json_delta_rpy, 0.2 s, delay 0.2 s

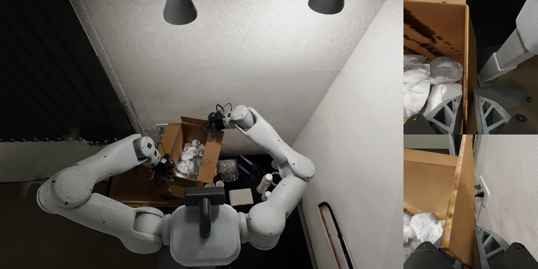R 528 1 450, 25 75 -62, 96 -24 10, 6. L 251 134 435, -17 -43 -89, -97 23 7, 12. Camera -140 -7 1421, 54 1 -84, -2 -100 -3

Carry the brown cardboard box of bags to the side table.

{"right": {"position": {"x": -16.5, "y": -46.2, "z": 0.9}, "rotation": {"roll": 0.1, "pitch": 0.1, "yaw": -0.1}, "grip": 0.00}, "left": {"position": {"x": -16.6, "y": -45.4, "z": 1.2}, "grip": 0.07}}
